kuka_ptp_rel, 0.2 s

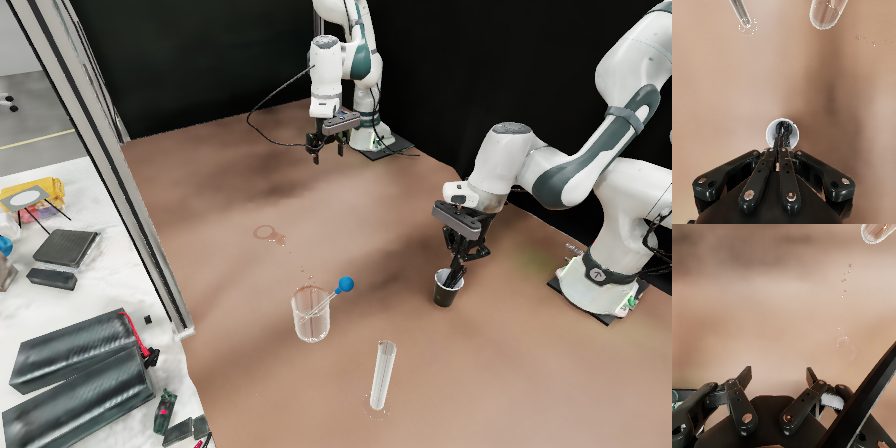R joints -43 18 86 -125 -22 124 -36, 407 -188 217, 0 0 -100, 100 1 0, 88. L joints 7 -22 -48 -161 -16 152 -26, 346 319 145, 19 3 -98, 2 -100 -3, 2. Camera 924 659 789, -41 -64 -65, -84 54 0

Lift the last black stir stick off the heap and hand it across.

R: GRIP(87.9)
L: PTP_REL {A1 1.65, A2 1.91, A3 -1.58, A4 -0.27, A5 1.28, A6 2.11, A7 -1.06}
L: GRIP(0.2)
